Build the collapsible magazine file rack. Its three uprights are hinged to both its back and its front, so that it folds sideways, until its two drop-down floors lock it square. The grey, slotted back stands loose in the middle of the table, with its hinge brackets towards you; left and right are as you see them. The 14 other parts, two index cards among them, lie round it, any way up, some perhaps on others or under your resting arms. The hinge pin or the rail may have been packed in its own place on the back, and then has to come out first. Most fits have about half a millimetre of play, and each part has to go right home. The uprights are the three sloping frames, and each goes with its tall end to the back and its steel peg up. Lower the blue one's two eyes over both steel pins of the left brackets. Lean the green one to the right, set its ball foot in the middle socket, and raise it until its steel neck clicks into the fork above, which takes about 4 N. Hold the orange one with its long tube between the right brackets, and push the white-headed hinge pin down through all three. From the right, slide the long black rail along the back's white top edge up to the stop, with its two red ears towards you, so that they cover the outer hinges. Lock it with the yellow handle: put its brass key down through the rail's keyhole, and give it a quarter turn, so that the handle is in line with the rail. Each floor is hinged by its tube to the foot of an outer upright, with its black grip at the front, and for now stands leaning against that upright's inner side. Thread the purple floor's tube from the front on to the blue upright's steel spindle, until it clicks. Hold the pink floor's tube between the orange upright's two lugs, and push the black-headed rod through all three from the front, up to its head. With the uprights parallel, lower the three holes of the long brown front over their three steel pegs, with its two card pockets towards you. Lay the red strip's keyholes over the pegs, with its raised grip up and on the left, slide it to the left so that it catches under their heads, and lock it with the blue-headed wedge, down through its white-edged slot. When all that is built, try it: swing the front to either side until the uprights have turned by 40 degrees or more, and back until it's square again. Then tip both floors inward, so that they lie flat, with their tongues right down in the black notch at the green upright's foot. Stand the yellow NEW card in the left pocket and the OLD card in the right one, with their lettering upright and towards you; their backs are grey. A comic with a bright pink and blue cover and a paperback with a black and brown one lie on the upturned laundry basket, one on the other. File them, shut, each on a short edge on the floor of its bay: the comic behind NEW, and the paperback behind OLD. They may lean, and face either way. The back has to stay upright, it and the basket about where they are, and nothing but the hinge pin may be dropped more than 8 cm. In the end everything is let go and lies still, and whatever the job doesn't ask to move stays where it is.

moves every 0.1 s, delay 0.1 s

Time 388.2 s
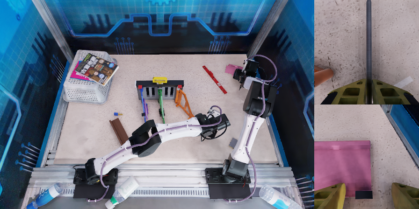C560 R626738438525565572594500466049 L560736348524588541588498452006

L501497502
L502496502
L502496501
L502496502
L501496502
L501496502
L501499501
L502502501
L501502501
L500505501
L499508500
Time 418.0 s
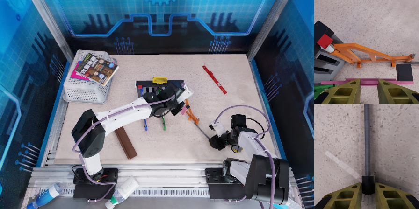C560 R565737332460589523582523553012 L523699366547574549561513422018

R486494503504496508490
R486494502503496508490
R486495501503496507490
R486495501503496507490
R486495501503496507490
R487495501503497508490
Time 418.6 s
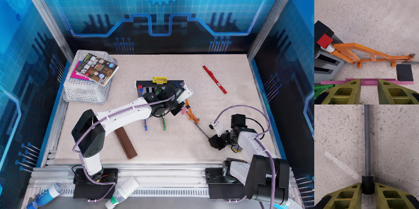C560 R565737332460588523581523554012 L523699366547574549561513422018

R487495501503497508490
R488495500502497507490
R489496500502497506490
R489496500502497506490
R489496500502498506490
R490496500502498506490
R490496500502498506490
R490496499501498506490
R490496499501498506490
R490496499501498506490
R490496499501498506490
R490496499501498506490
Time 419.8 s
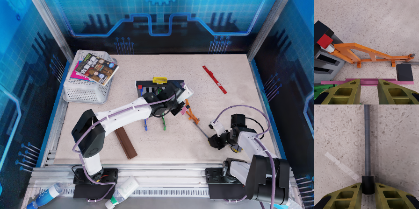C560 R564737332457587524580524555012 L523699366547574549561513422018

R491497499501498505490
R493498499501499504490
R496499499
R498499500
hold
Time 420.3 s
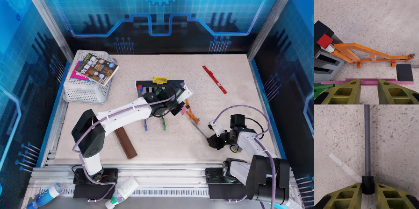C560 R562736332454585524578527556012 L523699366547574549561513422018

hold
hold
L505498495504501493490
L509495489508501486490
L506500479511501482490
L502495472514501479490
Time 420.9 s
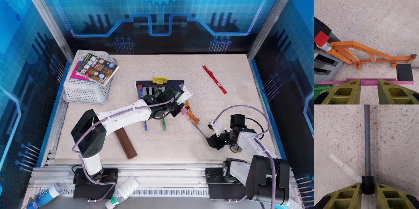C560 R562736332453585524578527556012 L521707363550571550562512422018

L500488467516501477490
L496486468518499476490
L490492471517497480490
L486499473515496483490
L489496480513496486490
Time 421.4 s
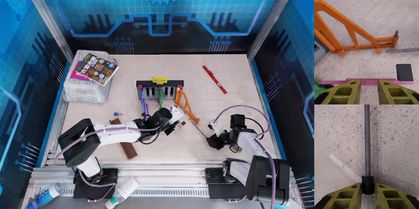C560 R562736332453585524578527556012 L516716348560559554560512421018

L492491486511496487490
L498480496509496488490
L500475500508496489490
L501476502506496491490
L499480500505497493490
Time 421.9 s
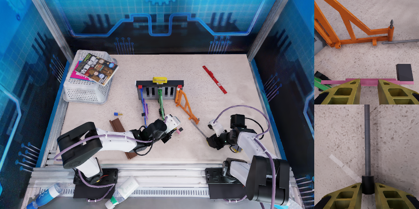C560 R562736332453585524578527556012 L515718345562552558562513423018

L498483498505498494490
L499483498505498494490
L498484498504498494490
L498485498504498495490
L497486497504498495490
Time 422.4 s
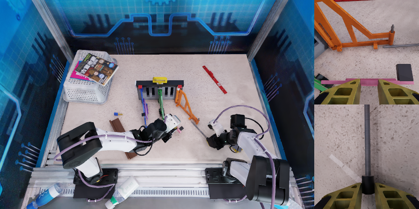C560 R562736332453585524578527556012 L515717346562551559563512423018

L497486498504498495490
L497486498504498495490
L497486497504498496490
L497486497504498496490
L497487497504499496490
L497487497504499496490
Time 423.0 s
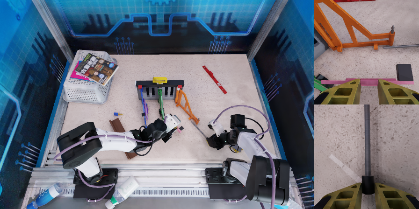C560 R562736332453585524578527556012 L515717346562551559563512423018

L497487497504499496490
L497487497504499496490
L497487497503499496490
L497487497503499496490
L498488498503499496490
L498491498503499497490
L498492498503499497490
L498492498503499497490
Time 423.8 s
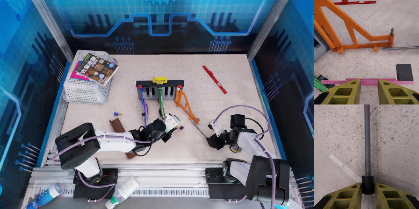C560 R562736332453585524578527556012 L515716345563550560563512424018

L498492499503499497490
L498492499502499497490
L498492498502499498490
L498493498502499498490
L498493498502499498490
R500501501 L498493498502499498490
R500501502 L498493498502499498490
R500502503 L498493498502499498490
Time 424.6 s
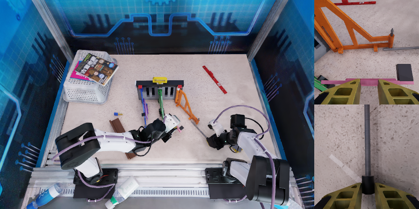C560 R562736332453585525578527557012 L515716345563549560563512424018

R501503503 L498493499502499498490
R500503503500499500490 L499495500
R500503502 L499497501
R500503503
R500503503
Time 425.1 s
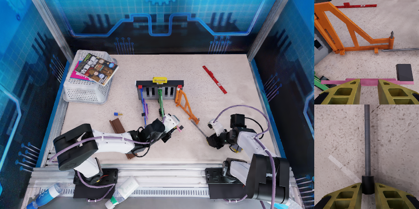C560 R562736333453585525578526557012 L515714345563547561564512424018

R500503503
R501503503500499501490
R501503504
R500502504
R500502504
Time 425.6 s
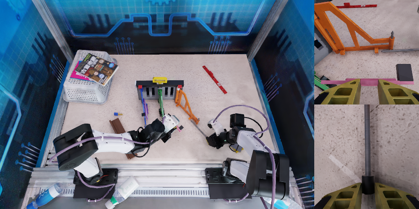C560 R562738334453585524578527557012 L514714345563547561564512424018

R500501505
R501502505
R501502505501498501490
R500501505
R501500505
